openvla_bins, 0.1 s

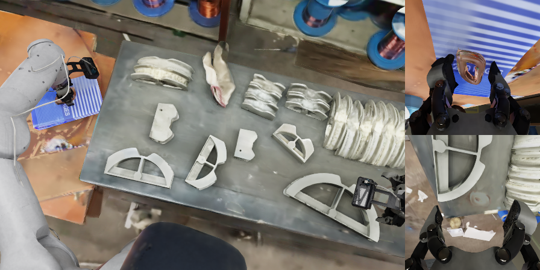R 453 158 943, -9 11 99, 30 -95 13, 107. L -442 -127 1232, -13 27 96, 46 87 -18, 55. Camera 1213, 0 -24 -97

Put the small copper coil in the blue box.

128 128 128 128 128 128 230 128 127 124 128 128 128 116
